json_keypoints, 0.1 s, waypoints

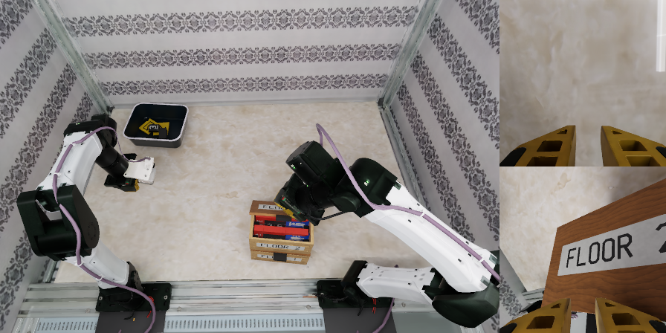R 145 -104 265, 26 45 -85, -45 -72 -52, 13. L 293 314 134, 3 -19 -98, -99 12 -6, 14. Camera -167 -41 893, 56 2 -83, -1 -100 -3
{"right": {"points": [113.6, -158.9, 367.3, 152.2, -92.4, 273.7, 137.1, -116.4, 256.3]}, "left": {"points": [289.0, 336.9, 251.4, 276.5, 316.5, 132.6, 309.8, 312.5, 134.5]}}

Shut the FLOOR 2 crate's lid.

{"right": {"points": [89.0, -151.7, 339.3, 132.9, -93.1, 242.9, 116.4, -115.3, 227.2]}, "left": {"points": [283.6, 333.8, 250.3, 263.3, 310.6, 133.1, 296.0, 306.6, 132.9]}}
